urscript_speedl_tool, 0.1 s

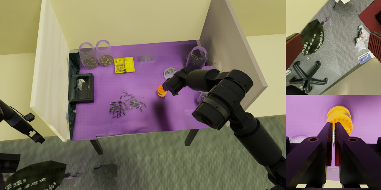R 129 1071 646, -12 92 37, -95 -1 -31, 3. L -467 967 347, 4 100 2, 79 -2 -62, 86. Camera 1155, 0 87 49, 100 0 0

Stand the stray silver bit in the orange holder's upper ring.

speedl(in_tool([0.000, 0.000, 0.000, 0.00, 0.00, 0.00]), a=5) # right
rq_move(255) # right
speedl(in_tool([0.000, 0.000, 0.000, 0.00, 0.00, 0.00]), a=5) # left
rq_move(0) # left
